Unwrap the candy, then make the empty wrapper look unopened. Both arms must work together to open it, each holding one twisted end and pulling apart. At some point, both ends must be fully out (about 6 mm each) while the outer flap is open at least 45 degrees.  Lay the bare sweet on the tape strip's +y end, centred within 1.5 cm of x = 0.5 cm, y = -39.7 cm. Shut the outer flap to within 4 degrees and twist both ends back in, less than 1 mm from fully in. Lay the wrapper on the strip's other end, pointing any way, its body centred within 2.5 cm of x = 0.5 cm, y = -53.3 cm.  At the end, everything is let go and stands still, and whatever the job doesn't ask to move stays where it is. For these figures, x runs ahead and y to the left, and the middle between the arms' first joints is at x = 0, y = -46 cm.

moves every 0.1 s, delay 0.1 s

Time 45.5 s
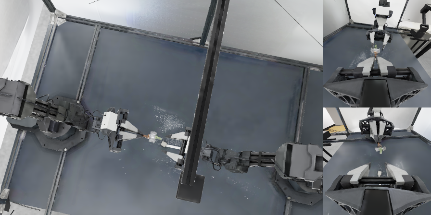C579 R503838285408530525527501596047 L485830292594528482485489402005

R503479506502498507500
R503479506503499507500
R502480506503499507500
R502481505502499507500
R502481506502499507500
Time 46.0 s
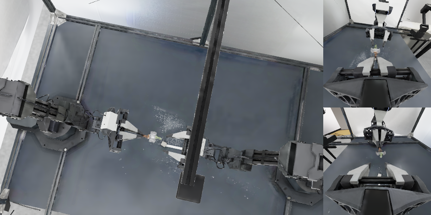C579 R504833284405523521522500598047 L485830292594528482485489402005

R502481506502499506500
R502484507501500505500
R502487507501501504500
R501489507500501503500
R501490506
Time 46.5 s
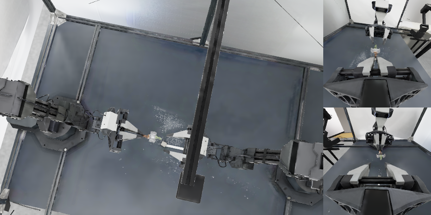C579 R504830284404518519519500598047 L485830292594528482485489402005

R501490507
R501490507501502502500
R501493505
R500496502
R500498502
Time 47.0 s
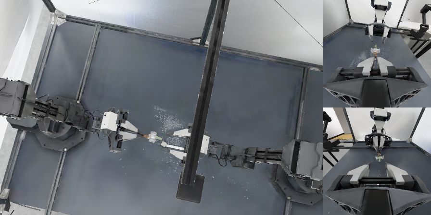C579 R504828286404517520520500598047 L485830292594528482485489402005

hold
hold
hold
hold
hold
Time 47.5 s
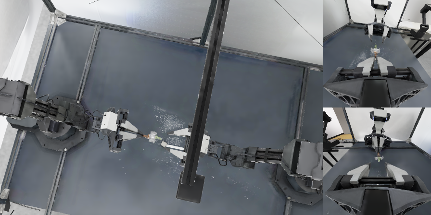C579 R504828286404517521521499598047 L485830292594528482485489402005

R491502504500499501500
R483503508500498502500
R480506511
R482509509
R483508504
R485508502
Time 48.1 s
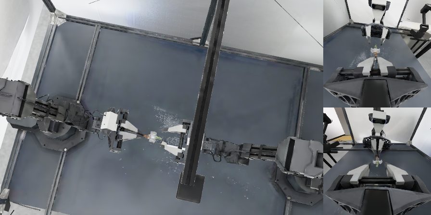C579 R499827289403514519519499598047 L485830292594528482485489402005

R487508501
R488507501
R489507501
R489507500
R490507500
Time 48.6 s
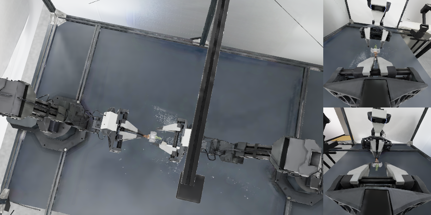C579 R494828290403514519519499598047 L485830292594528482485489402005

R493507499
R495506499
R496507499
R496506499
R498504499499500500467
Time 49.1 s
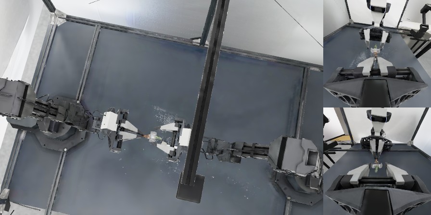C579 R493829291403514519519499598047 L485830292594528482485489402005

R499502499499500501467
R499502500500500501476
R499503500500500500477
R500501500500500500477
hold
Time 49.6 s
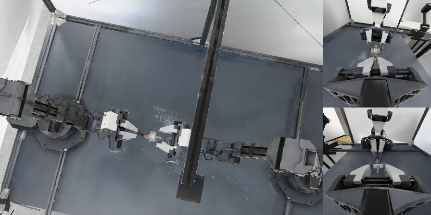C579 R492830290403514519519500598037 L484831292594529482485489402004

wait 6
R500501500500500500514
R500501500500500500507
R500501500500500500505
R500498500
R500497500 L499502500
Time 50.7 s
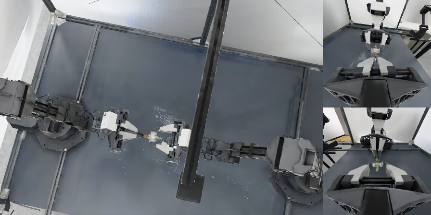C579 R492831290403514519519500598045 L485830291594527482484489402004

R500498500 L500502500
R500498500 L500502500
R501504499
R502510500
R502514499
R503515499
R503513499
R503510499
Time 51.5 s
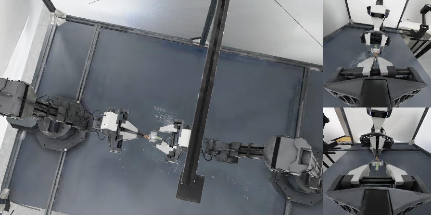C579 R492833290403513519519500598045 L485830291594528482485488402004

R503508499
R503506499
R503506499
R503505499
R503505499
R503505499500500498479
R501503499500500499479
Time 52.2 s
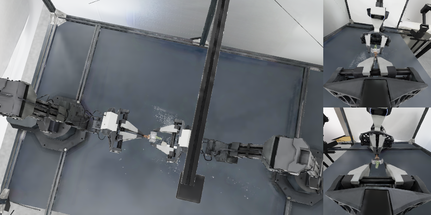C579 R492834290403513519519500598040 L485831291594528482485489402004

R501502500500500499489
hold
hold
hold
hold
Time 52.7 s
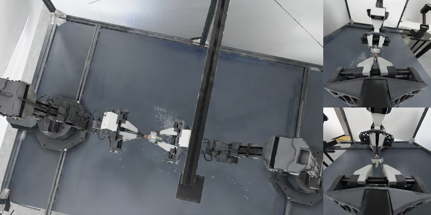C579 R493835290403514519519500598024 L485831291594528482485489402004

R500497499
R499495500
R499491501
R498487500
R498486500
R498485500
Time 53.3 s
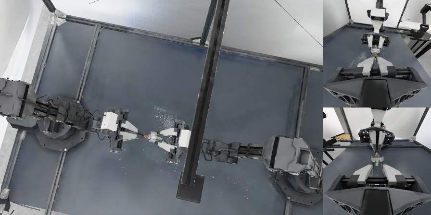C579 R493836290403517519519500598024 L485831291594528482485489402004

R498485501501500503500
R498486501501500503500
R498486501501500503500
R498488500
R498492500
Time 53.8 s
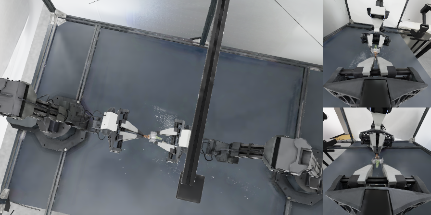C579 R493834290403515519519500598024 L485831291594528482485489402004

R499496501
R499496501
R499496500
R499498501
hold
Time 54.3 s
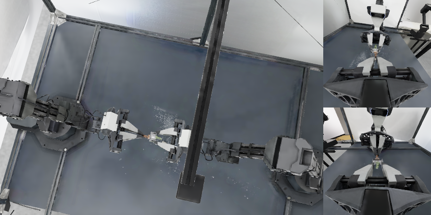C579 R493833290403515519519500598024 L485831291594528482485489402004

hold
hold
hold
hold
hold
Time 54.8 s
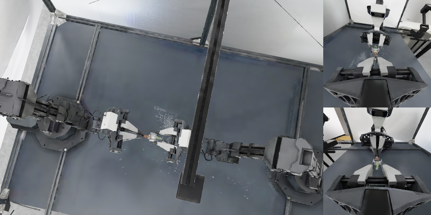C579 R492833290403514519519500598024 L485831291594528482485489402004

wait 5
R500497500
R500495500
R499492500
R499490500
R499491500
R498492500
R498493500
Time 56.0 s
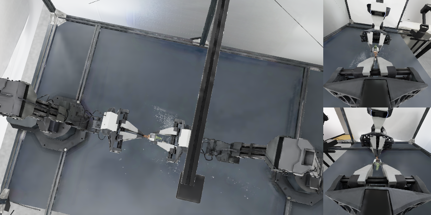C579 R493832290403515519519499598024 L485830291594528482485489402004

R499495500
R500498500499500500490
R500499500499500500490
R500500500499500500492
R501502501499501500493
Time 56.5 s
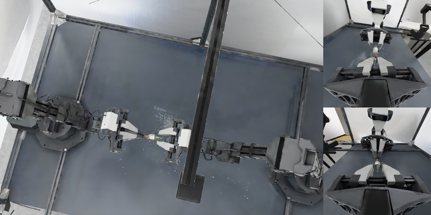C579 R492830290403514519519499598021 L485831291594528482485489402004

R501502500500500500494
R500500500500500500494
R500501500500500500504
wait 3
R500500500477503504500
R500500500454506509500 L501499500
R500500501442508511500 L502499500
